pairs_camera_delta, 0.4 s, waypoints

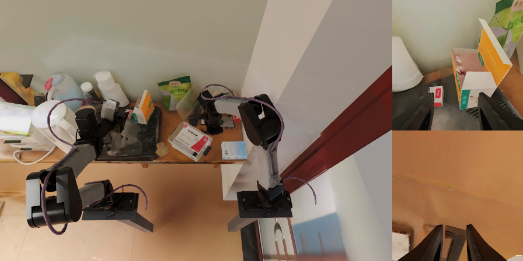R 80 4 1045, 0 44 90, 16 88 -44, 22. L -312 -74 906, 34 -55 76, 93 33 -17, 40. Camera 922, 1 -50 -87

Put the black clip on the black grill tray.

R: position x=-7 y=-11 z=-8 rotation rx=+2.2 ry=-0.9 rz=+0.5 grip=-22 | L: position x=+47 y=+36 z=-31 rotation rx=-3.9 ry=+2.4 rz=+6.1 grip=-1
